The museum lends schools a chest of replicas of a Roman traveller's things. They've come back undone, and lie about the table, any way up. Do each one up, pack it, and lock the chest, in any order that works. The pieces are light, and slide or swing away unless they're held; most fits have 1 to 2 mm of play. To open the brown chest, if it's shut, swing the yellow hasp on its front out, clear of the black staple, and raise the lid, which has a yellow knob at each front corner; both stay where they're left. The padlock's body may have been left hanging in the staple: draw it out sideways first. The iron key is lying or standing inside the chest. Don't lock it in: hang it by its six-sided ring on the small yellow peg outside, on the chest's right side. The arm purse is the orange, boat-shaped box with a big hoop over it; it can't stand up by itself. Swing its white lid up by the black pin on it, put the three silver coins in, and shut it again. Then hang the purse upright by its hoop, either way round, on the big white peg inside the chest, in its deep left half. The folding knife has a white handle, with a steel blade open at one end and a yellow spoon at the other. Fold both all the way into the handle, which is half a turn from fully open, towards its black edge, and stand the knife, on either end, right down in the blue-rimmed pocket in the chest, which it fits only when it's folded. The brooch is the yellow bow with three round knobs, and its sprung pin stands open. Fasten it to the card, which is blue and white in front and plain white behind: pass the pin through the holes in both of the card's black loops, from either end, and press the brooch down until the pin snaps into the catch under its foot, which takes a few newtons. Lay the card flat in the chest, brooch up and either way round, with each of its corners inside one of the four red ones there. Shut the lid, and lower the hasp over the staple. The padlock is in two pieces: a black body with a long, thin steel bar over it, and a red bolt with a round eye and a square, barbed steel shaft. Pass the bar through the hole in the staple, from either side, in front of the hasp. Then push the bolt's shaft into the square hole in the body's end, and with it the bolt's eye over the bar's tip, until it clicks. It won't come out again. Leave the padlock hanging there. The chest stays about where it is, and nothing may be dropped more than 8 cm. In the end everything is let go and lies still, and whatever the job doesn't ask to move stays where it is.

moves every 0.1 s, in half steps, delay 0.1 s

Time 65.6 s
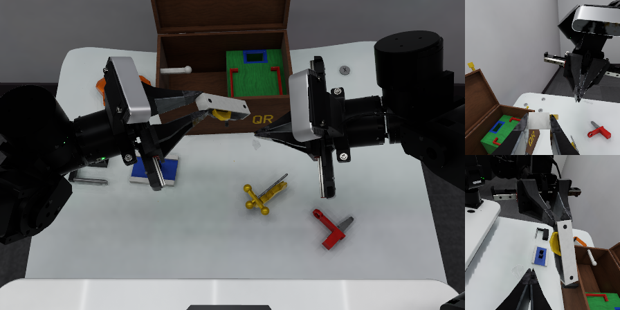C565 R508612308406534504496476597000 L492606318593501538538512408022

hold
hold
hold
hold
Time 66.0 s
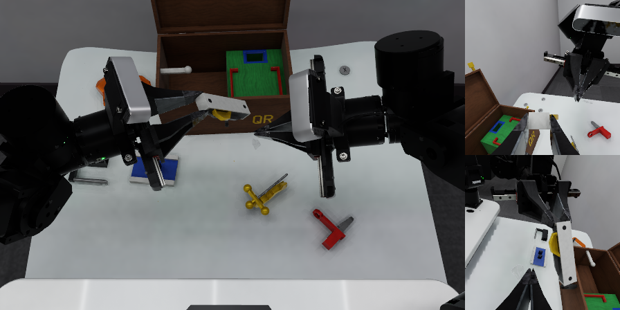C565 R507612308406534505496475597000 L492606318593501538538512408022

hold
R475510503
R450518504498498501500
R452512515
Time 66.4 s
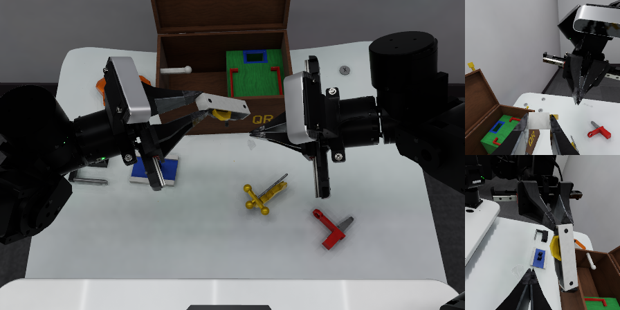C565 R503614308406534503494474596000 L492606318593501538538512408022

R468496529
R477486530
R481488524
R485490523
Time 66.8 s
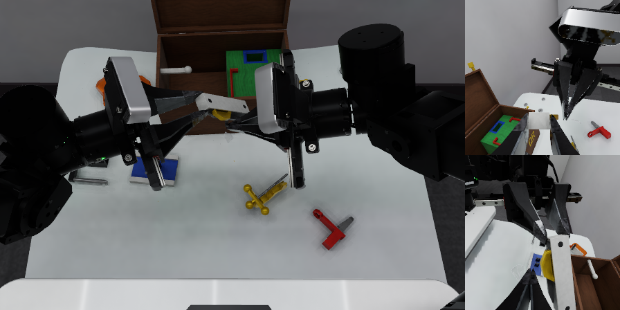C565 R498613312406533503494474596000 L492606318593501538538512408022

R487492522
R492496514
R496498508
R498498507 L503500497
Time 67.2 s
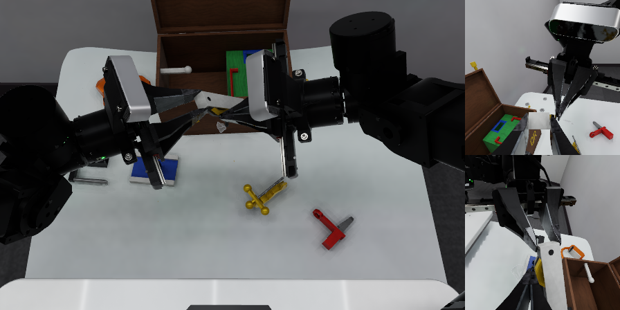C565 R496612314406533502494475597000 L492606318592501539539512409022

R498498507 L502500495
R512498491 L502500495
R522500479 L503500497
R520500480
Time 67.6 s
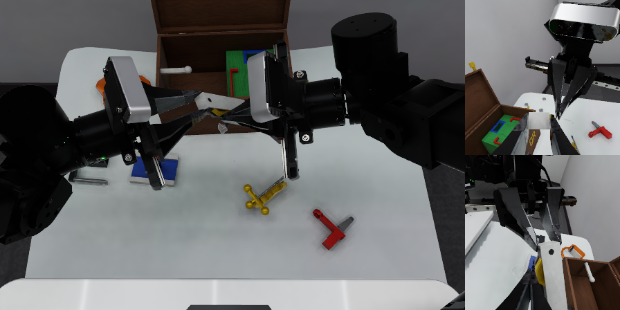C565 R498612312406533503494474597000 L492606317593501537537512408022

R520498490
R522496496
R524494495
R519496495
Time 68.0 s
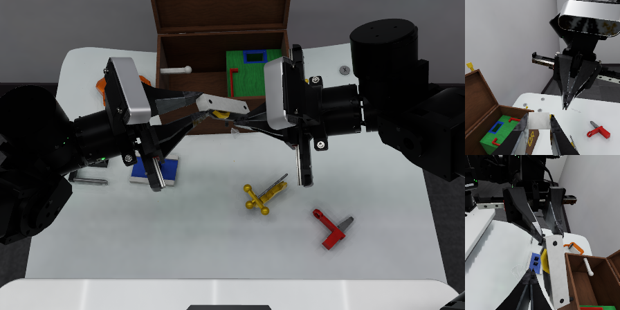C565 R502611311406533504495474597000 L492606317593501537537512408022

R517498494
R515498494
R515496494
R516496496
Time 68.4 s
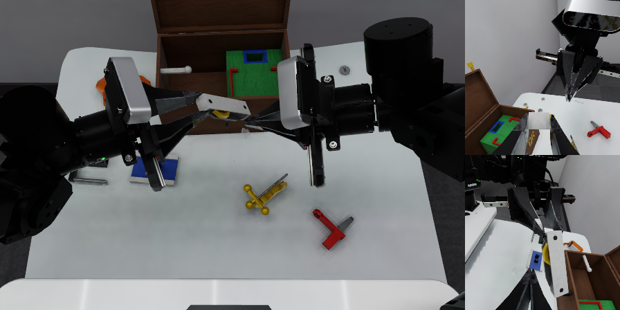C565 R505610311406533504495474597000 L492606318593501538537512408022

R509498497
R503498497
hold
hold
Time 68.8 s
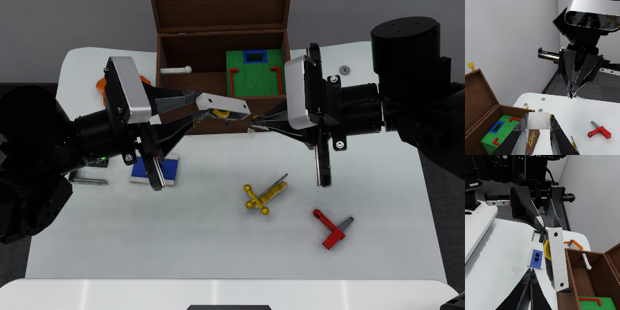C565 R506610311406534504495475597000 L492606318593501538538512408022

hold
hold
hold
hold
hold
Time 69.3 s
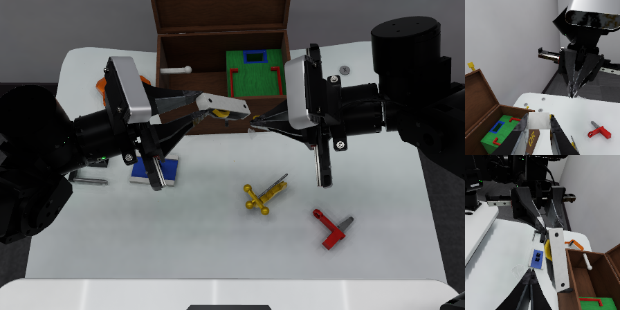C565 R506610310406534504495475597000 L492606318593501538538512408022

hold
R527498498495516498500 L489498504491486503490
R557494498489530493500 L476496511481474507490
R571502502483540489500 L485500529476464509490
R570512500479542489500 L500510545472462510490
R571520497479542489500 L511514558474462510490
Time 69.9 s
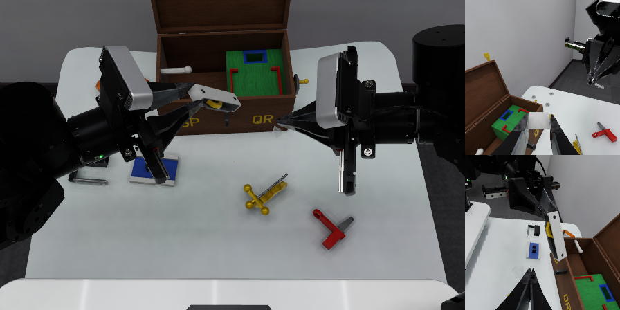C565 R517607309409537520514481597000 L491605322583511554554504416022

R572520499479542489500 L515512565476460509490
R572522499479542489500 L521516569474462510490
R573522496479542489500 L524518570474462510490
R546518498484528491500 L513514542483474506490
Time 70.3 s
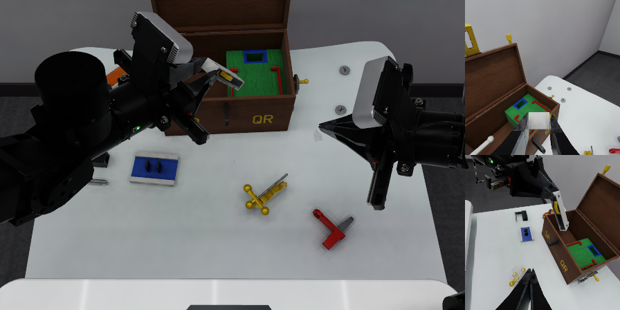C565 R530609308419545538537489592000 L495607335567525570573497431022

R544520499484526491500 L513516542485476506490
R557520498484532491500 L521516556481472505490
R547516500488526492500 L517510545486476503490
R544518499486528492500 L514516544485474506490
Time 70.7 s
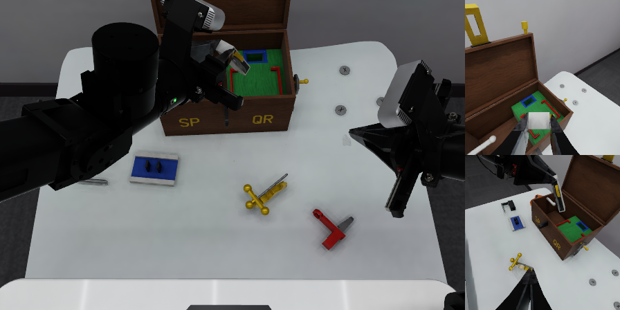C565 R538610307428551546551493586000 L499609344555534576582494444022

R555518499484532491500 L522520554481470507490
R547516500486528492500 L516516543485476506490
R545518500486528492500 L513522542483476506490
R551518500486532492500 L520524554481470507490
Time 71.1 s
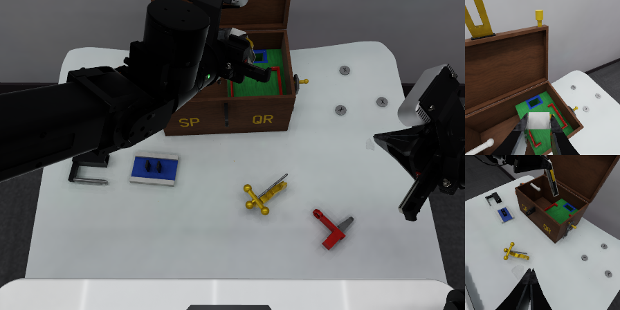C565 R546613307438558553564497577000 L503613353541544580590493458022

R543516501489528493500 L516520543485476506490
R539518503486528492500 L513526540483474506490
R545520507484532491500 L515528552481468507490
R536518506488528492500 L511524536485476506490
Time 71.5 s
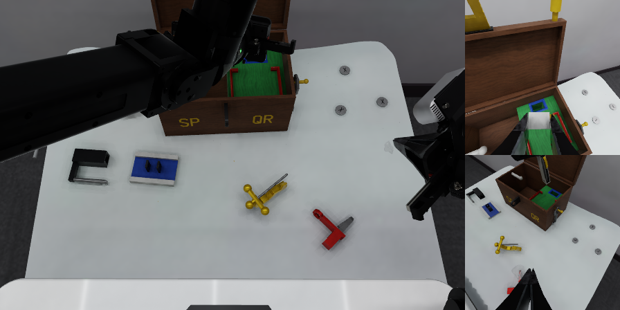C565 R554615307451564559576499565000 L508617364525553581596493475022

R524522513489526493500 L504532528484476508490
R517526517489528493500 L506528534486474507490
R518528521489528493500 L505528532486476507490
R514518516494522496500 L497524516489484506490
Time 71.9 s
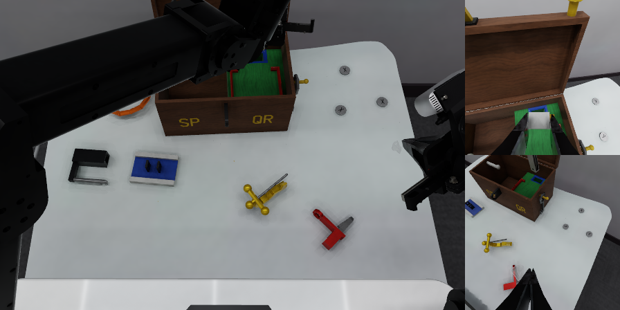C565 R556619309462570561585500553000 L511623371512561578599495488022

R510510511497512497500 L493518511491486505490
R507506506499506498500 L496516512493484505490
R506504504 L495518510493486505490
R507502506 L493518505493488505490
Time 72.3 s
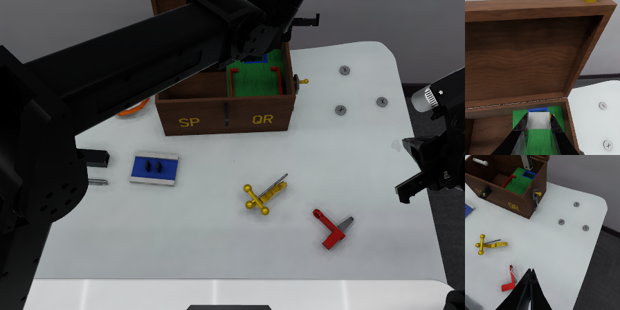C565 R557620310464571561587501550000 L512626373505565576600496496022

R506504504 L493512505493488505490
R504504505 L494510507495488504490
R504504505 L494512507496490506490
R506504504 L493512505494490507490
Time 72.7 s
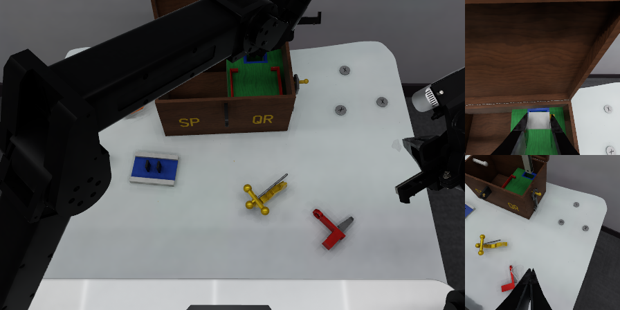C565 R557619310464571561587501550000 L512629375500567574600497502022

R506504504 L492506501496492506490
R506504504 L490502497500496504490
R506504504 L491498499
R506504504 L493496498
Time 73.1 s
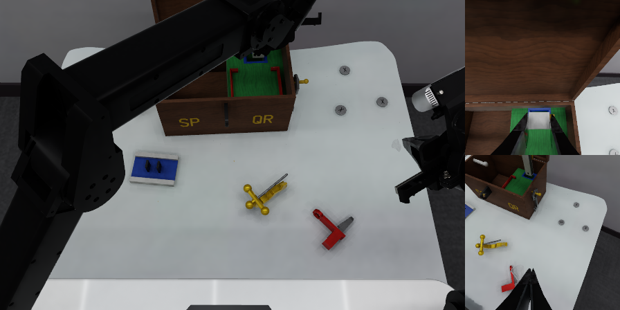C565 R557619310464571561587501550000 L512631375498569572600499504022

R504504505 L494488500
R504504505 L494490500
R506504504 L494488500
R506504504 L494488500
R506504504 L494488500
R506504504 L494488500
R506504504 L494488500
R504502505 L494488500
R504502505 L494488500
R503502503 L494488500
R503502503 L496490500
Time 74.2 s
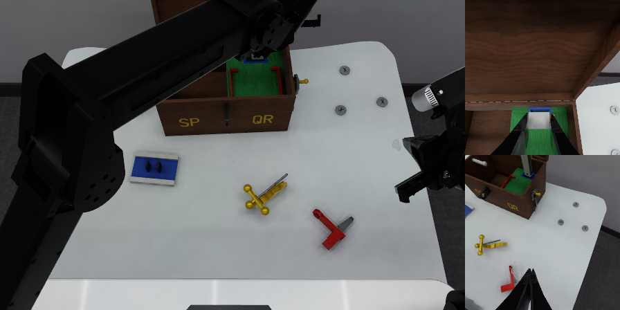C565 R557620310465571561587501550000 L512631375497569573600499504022

R503502503 L496492500
R503502503 L497496499
R503502503
R503502503
R503502503
R503502503
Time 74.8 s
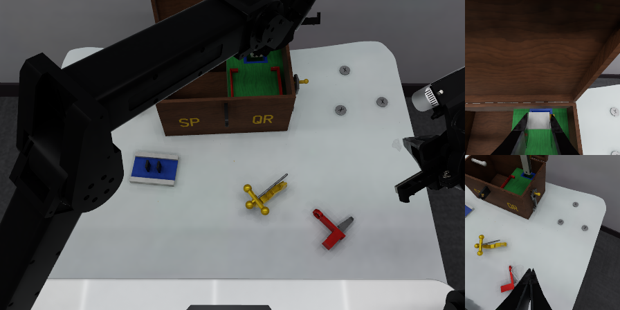C565 R557620310465571561587500549000 L511630375497568573600499505022

R503502503
hold
hold
hold
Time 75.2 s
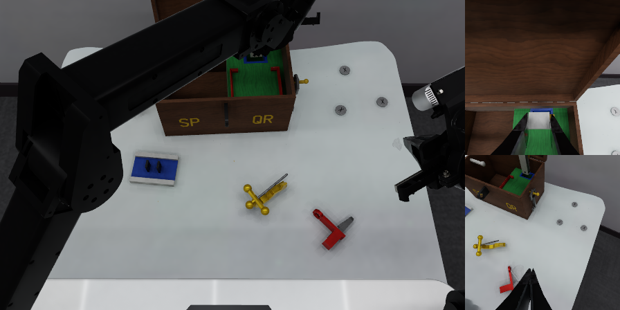C565 R557620310465571562587500549000 L511630375497568573600500505022

L501504502500500506490
L499508503502500510490
L501516504503500508490
L501530504
L501524504
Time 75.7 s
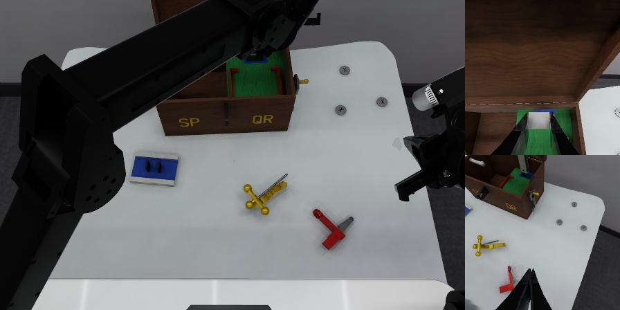C565 R558620310465571562587500549000 L511630375494567574600504505022

L501522504
L502522506
L501522504
L501522504
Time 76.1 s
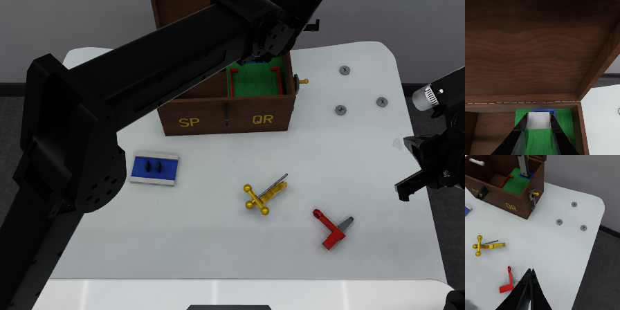C565 R558620310466571562587500549000 L511633375494567574600504504022

L501524504
L502522506
L500518504
L500514504
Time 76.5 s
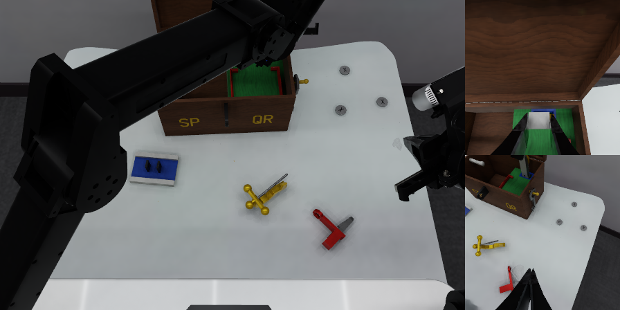C565 R558620310466571562587500549000 L511635375494567574600504504022

L500512504
L500510504
L500510504
L500510504
L500510504
L500510504
L501508502
L501506502
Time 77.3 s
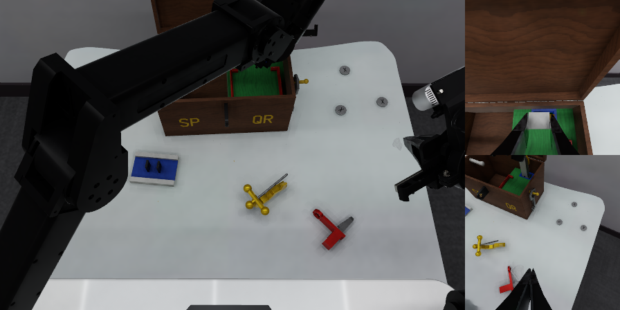C565 R558620310466571562587500549000 L511635376494567574600504505022

L501506502
L501506502
L501508502
L501508502
L501506502
L501506502
L501506502
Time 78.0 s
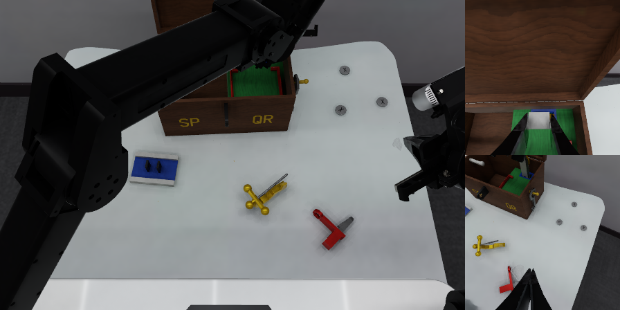C565 R558620310466571562587500549000 L511636376494567574600504505022

L501504502
hold
hold
hold
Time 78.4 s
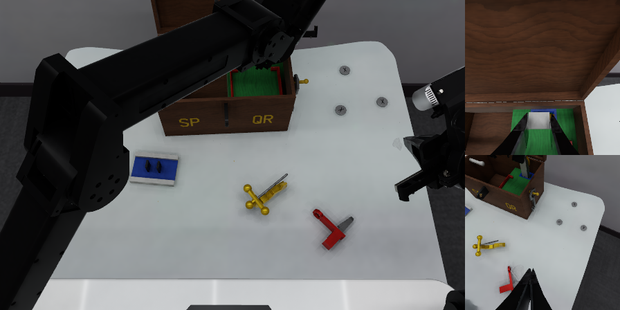C565 R558620310466571562587500549000 L511636376494567574600504505022

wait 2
L500512500
L500526500
L500532500
L500530500
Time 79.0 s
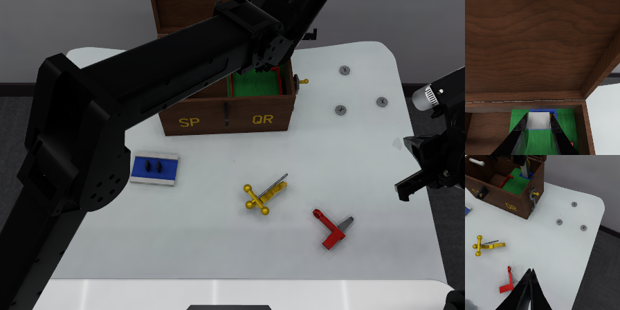C565 R558620310466571562587500549000 L511640376494567574600504505022

L501524502
L501514502
L500514500
L498514501
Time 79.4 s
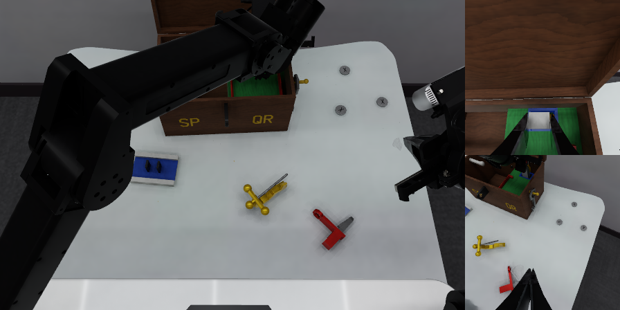C565 R558620310466571562587500549000 L511643376494567574600504505022

L498518501
L500518500
L500514500
L498508501
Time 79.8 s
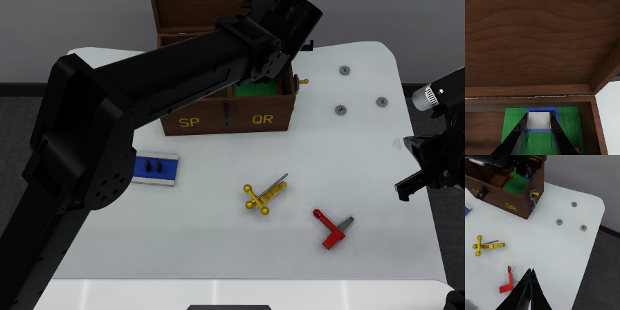C565 R558620310466571562587500549000 L511645376494567574600504505022

L498504501
hold
hold
hold
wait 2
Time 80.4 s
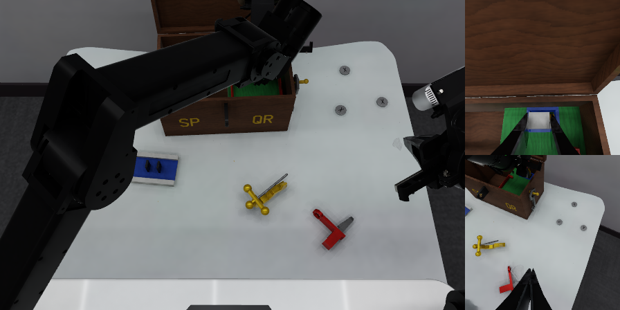C565 R558620310466571562587500549000 L511646376494567574600504505022

hold
hold
R481498490486508503540 L500500500500500500514
R465494479473514508540 L502500499500500500513
R447504483471518509532 L501482487498500501509
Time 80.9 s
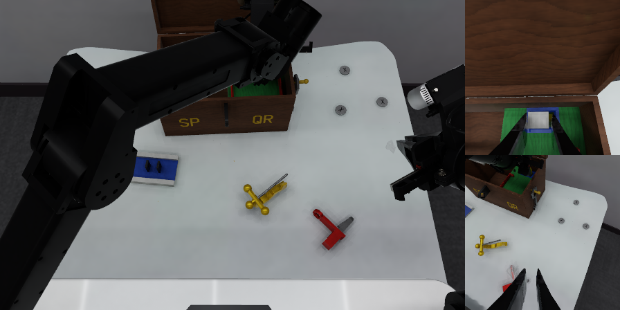C565 R554619309466575557588505547031 L511646376494567574600503505033

R439518491472520506512 L503466473
R435524498475520503500 L504454464
R434520505482520502500 L496444461
R433518508488520502500 L483446459
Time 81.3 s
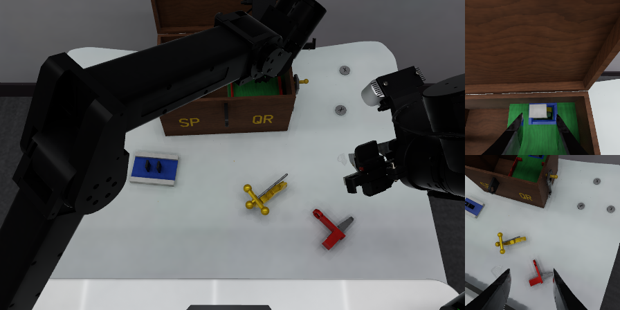C565 R541624307469583546592513538042 L511638372495567574600504504033

R431520509488518502500 L475444460496498501500
R456510508494514502500 L483462472
R458510507494512500500 L468470476494498502500
R446514509493512498500 L447474477491500505500
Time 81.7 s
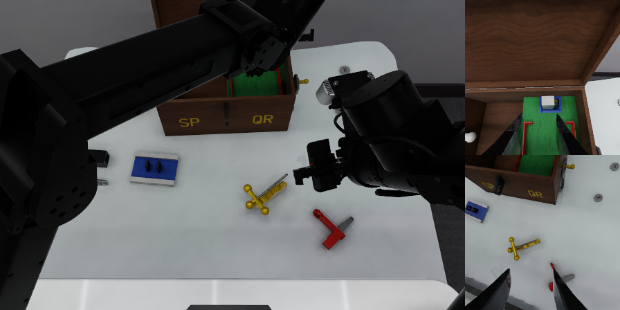C565 R530627308472586543594515530042 L507630368494567574600504505033

R433520508491512499500 L434462477491500503500
R456512508496512500500 L454470485
R458510507497512499500 L456478484494502502500
R448516509497512497500 L449484478490504502500
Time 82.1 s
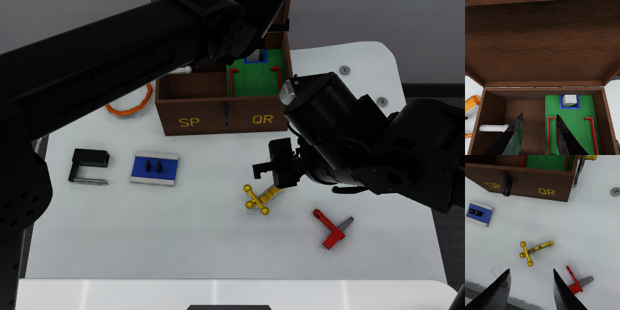C565 R520631309476589540596516524042 L496624365492569572600506506033

R434522507494512496500 L435472481492502501500
R456514508497510497500 L451478488494500500500
R458514507497510497500 L453484483492502503500
R448516509497512497500 L448486474490506502500
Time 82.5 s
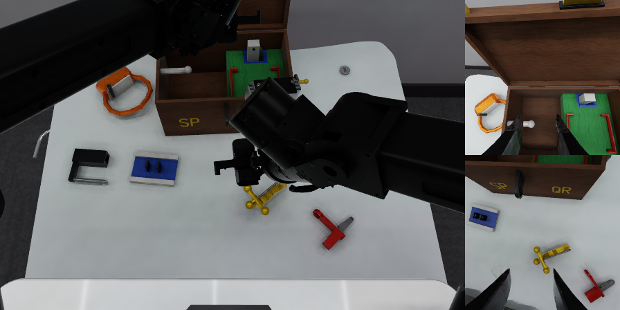C565 R509635311479590537597515518042 L486619364491571570600506506033

R436522506496512495500 L433478476490504502500
R461514504498510494500 L452482486494502500500
R463516503500510494500 L454488481492502501500
R453520507500510494500 L449490472490504502500
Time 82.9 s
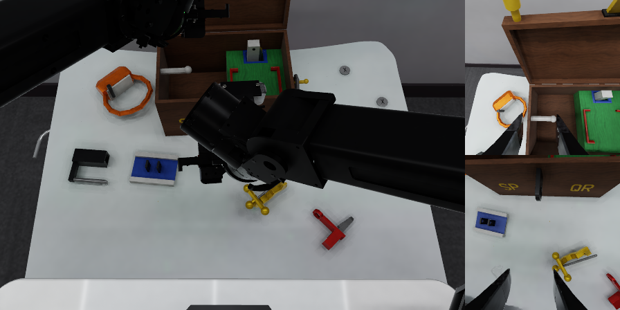C565 R498639312483592536598513513042 L475615362492573568600506506033

R440526505497510492500 L432482472490504502500
R462516506498508494500 L452486479494504500500
R463514505500510494500 L457490475492504501500
R454518508502510493500 L450490469491504499500
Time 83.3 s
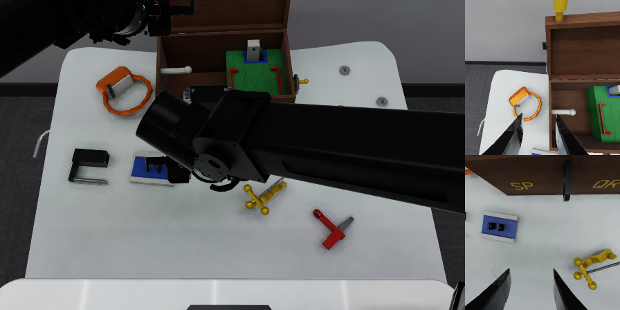C565 R488644313487593535599511508042 L464611358491575566600507506033

R440526505501510491500 L434484467491504499500
R465518502501508491500 L455490476494502500500
R468516505504510492500 L460494472492504501500
R457520510505512492500 L453494464491506499500
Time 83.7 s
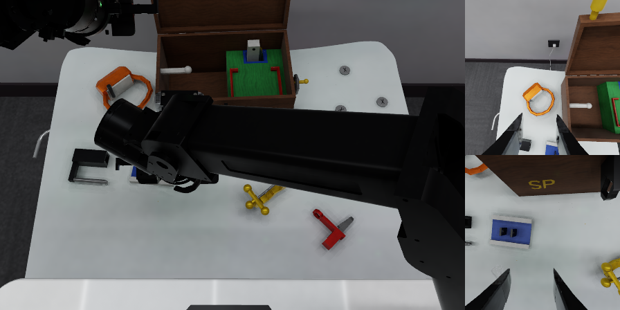C565 R477648314491593535600508503042 L453608355492576564600506505033

R444528510505512492500 L434488460491504499500
R467520504504508492500 L459492470493504498500
R476522509507510491500 L464496466493504498500
R470530517509512490500 L455496459492506496500
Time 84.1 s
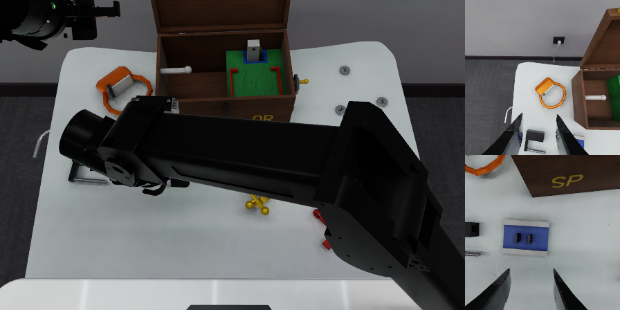C565 R467654316496592538600506498042 L443605350493577563600506505033

R464542518511512490500 L440490454493504498500
R481528511507508491500 L462494467493504498500
R498506505506504493500 L467500463493506498500
R506492504505502496500 L459500453492506496500
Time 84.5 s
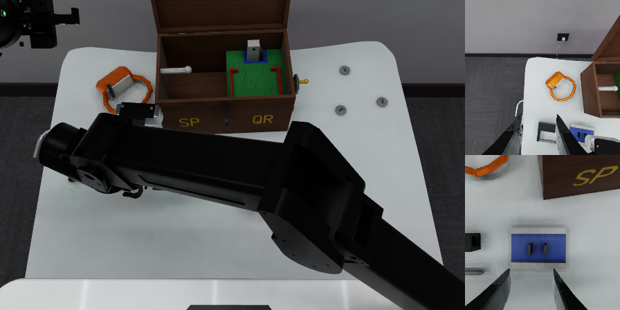C565 R462661318501591541600502493042 L433602344493578562600505504033

R507492502 L446492445492504496500
R507492502 L469496462495504498500
R507492502 L474502458495506498500
R505492502 L466502449494506496500
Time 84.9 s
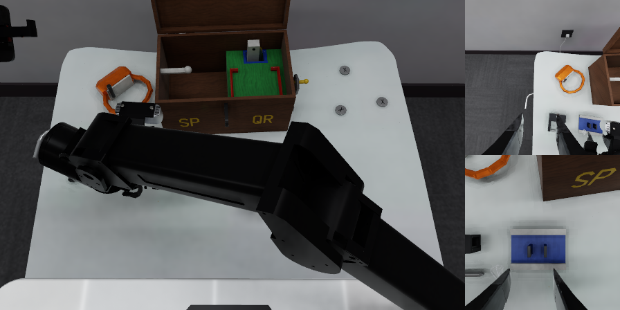C565 R462661318501591541600502493042 L423600337494579562600504504033

R505492502 L452498439494504496500
R506492500 L474502458494506496500
R506492500 L479506454496508495500
R507492502 L475506443496508495500
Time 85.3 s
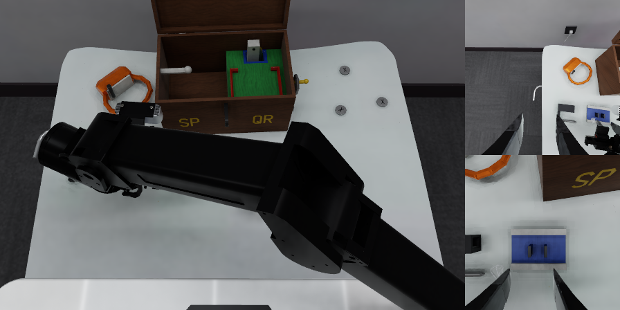C565 R462661318501591541600502493042 L415599328495579561600503504033

R507492502 L464502432496506495500
R505492502 L483504455496506495500
R507492502 L491510452498508494500
R507492502 L486512439502508493500
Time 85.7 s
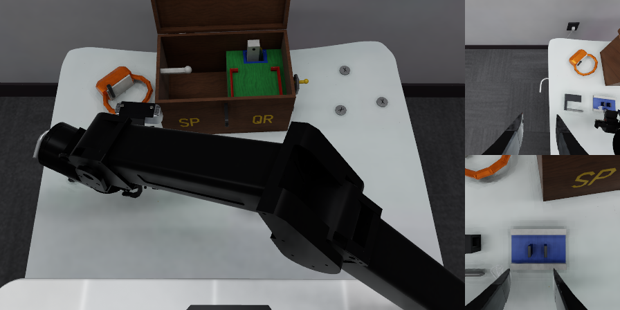C565 R462661318501591541600502493042 L407598318495578562600503504033

R507492502 L479512427502508493500
R505492502 L495510451500508494500
R505492502 L507522455502510495500
R507492502 L507532444509508495500
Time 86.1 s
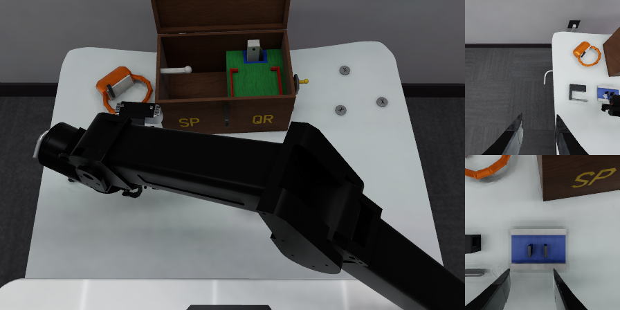C565 R462661318501591542600503493042 L403600307496577564600503503033

R506494500 L506534440511508494500
R507494502 L511524462508510493500
R507494502 L519526493506510493500
R507494502 L522530513507508495500
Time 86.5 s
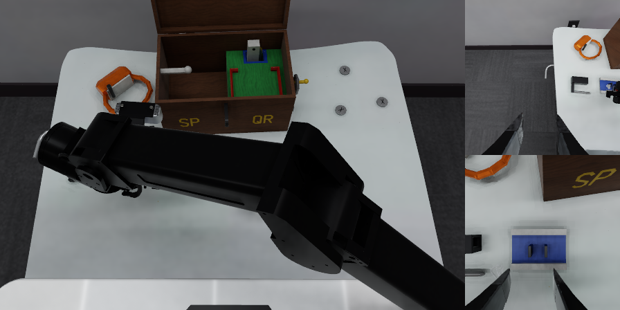C565 R462661318501591541600503493042 L402605299497574568600502502033

R507492502 L518530521507504495500
R507494502 L511522519505502496500
R506494500 L509518514
R504494500 L509516512
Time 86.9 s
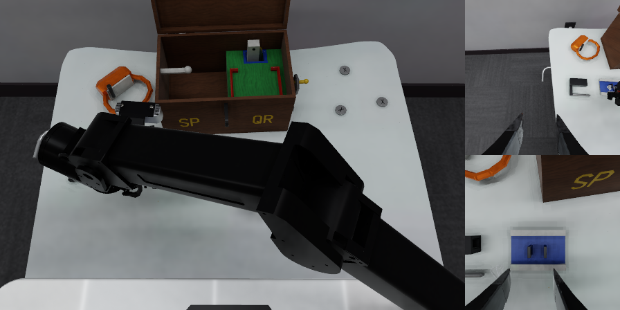C565 R462661319501591542600502493042 L404610302498571570600503500033

R504494500 L510516509502500495500
R504494500 L510516509
R504494499 L510514509
R504494499 L510514509
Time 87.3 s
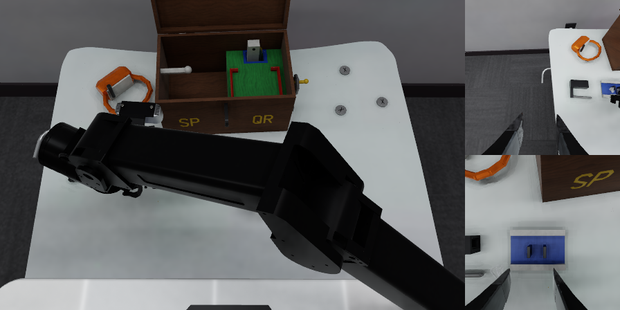C565 R462661319501591542600502493042 L404613303497571571600503500033

R504494500 L508510505
R504494500 L507506502
R504494500 L507502502
R504494500 L509504501
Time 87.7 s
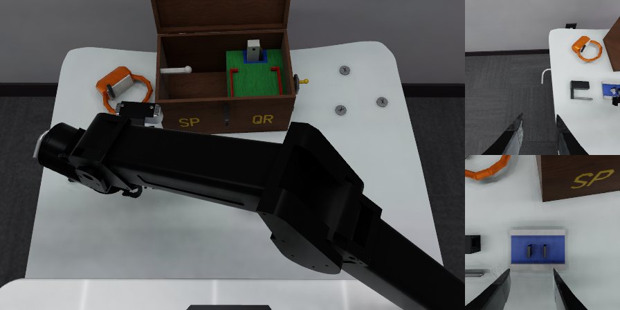C565 R462661318501591542600502493042 L404613304497571571600503501033

R504494500 L509504501
R503494501 L509502501
R502494499 L508504499
R500496500 L508504499
